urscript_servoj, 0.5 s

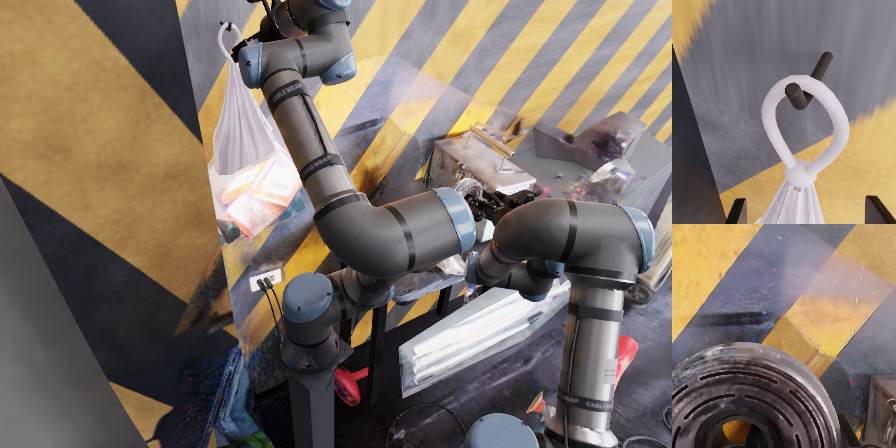R joints -57 -133 -104 58 131 0, 565 170 230, 27 96 0, 96 -27 -1, 44. L joints -19 -59 -94 -64 112 -16, 162 608 619, -11 82 -57, 99 13 0, 70. Camera -487 -323 1041, 55 54 -64, 70 -71 0
servoj([-0.9944, -2.3235, -1.8238, 1.0040, 2.2913, -0.0012]) # right
rq_move(127) # right
servoj([-0.3293, -1.0361, -1.6434, -1.1234, 1.9512, -0.2857]) # left
rq_move(52) # left

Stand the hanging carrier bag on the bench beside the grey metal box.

servoj([-0.9944, -2.3235, -1.8235, 1.0023, 2.2911, -0.0021]) # right
rq_move(243) # right
servoj([-0.2810, -1.0594, -1.6794, -1.0566, 1.9144, -0.2514]) # left
rq_move(92) # left
